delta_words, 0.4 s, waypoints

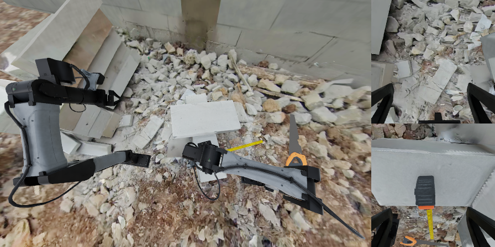R 79 592 23, 11 99 9, -22 -7 97, 98. L -403 415 289, 7 87 49, 99 -1 -12, 98. Camera 832, -6 94 34, 100 7 0

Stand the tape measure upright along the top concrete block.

R right 19 down 70 ccw 2 tipright 3
